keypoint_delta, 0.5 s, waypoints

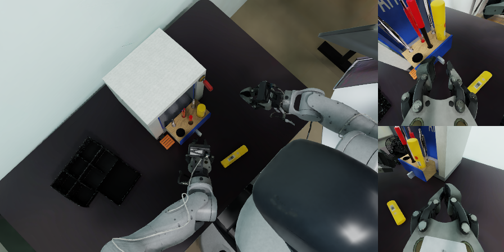R 191 1181 346, -94 27 22, 23 0 97, 0. L 39 1194 173, 1 40 92, 100 7 -5, 23. Camera 1334, 0 98 19, 100 0 0

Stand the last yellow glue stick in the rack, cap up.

R500500500 L539478527547589407546588442
